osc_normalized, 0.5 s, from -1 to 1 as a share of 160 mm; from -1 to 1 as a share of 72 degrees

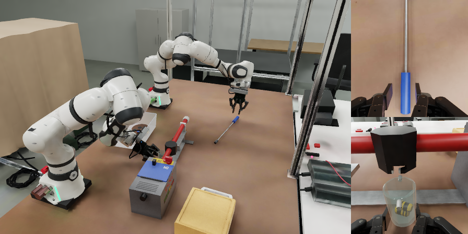R 301 -165 29, 89 6 -46, 7 -100 0, 44. L 610 478 77, -7 -30 -95, -98 21 0, 42. Camera 767 -1175 890, -31 83 -47, 94 35 0

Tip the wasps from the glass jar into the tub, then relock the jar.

[-0.106, -0.017, -0.001, -0.003, 0.003, 0.014, 0.90, 0.000, 0.000, 0.000, 0.000, 0.000, 0.000, 0.07]
